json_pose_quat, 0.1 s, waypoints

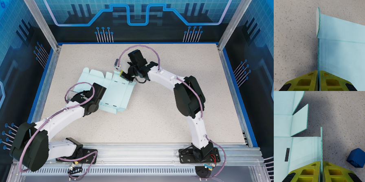R 426 91 113, 33 66 -67, 94 -29 18, 2. L 275 277 105, 59 42 -69, 81 -27 52, 2. Camera -164 1 940, 50 0 -87, 0 -100 0
{"right": {"position": [0.426, 0.091, 0.113], "rotation": [0.169, -0.714, -0.571, -0.368], "gripper": 0.002}, "left": {"position": [0.275, 0.277, 0.105], "rotation": [0.037, 0.697, 0.602, 0.389], "gripper": 0.002}}

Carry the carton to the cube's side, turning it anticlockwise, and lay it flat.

{"right": {"position": [0.406, 0.176, 0.073], "rotation": [0.199, -0.665, -0.639, -0.332], "gripper": 0.000}, "left": {"position": [0.240, 0.334, 0.086], "rotation": [0.036, 0.610, 0.679, 0.408], "gripper": 0.000}}
